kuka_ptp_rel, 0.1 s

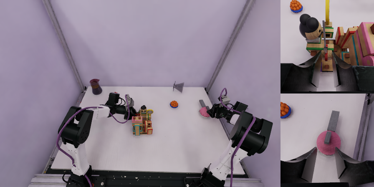R joints -36 108 61 11 -47 -26, 437 -479 84, 87 28 -41, 28 -96 -6, 43. L joints -17 109 64 4 67 38, 368 48 111, 1 -97 -24, -100 -2 3, 24. Camera -126 16 825, 70 2 -71, 2 -100 -1

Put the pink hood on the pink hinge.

R: PTP_REL {A1 -0.04, A2 0.04, A3 0.04, A4 0.08, A5 -0.01, A6 0.03}
R: GRIP(42.7)
L: PTP_REL {A1 -0.04, A2 -0.05, A3 -0.09, A4 0.10, A5 -0.03, A6 -0.07}
L: GRIP(0.0)
